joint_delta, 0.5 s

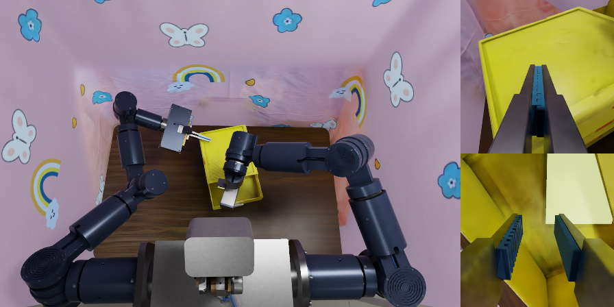R joints 18 110 139 71 -55 54 1, 279 -34 208, 4 0 -100, 95 -30 4, 26. L joints -148 -123 51 -61 -18 114 97, 468 60 246, -17 -90 -40, -96 24 -15, 0. Camera 25 -15 1257, 36 -1 -93, -1 -100 1

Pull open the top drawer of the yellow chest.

R497501497500499498501499 L505499504497500498500500
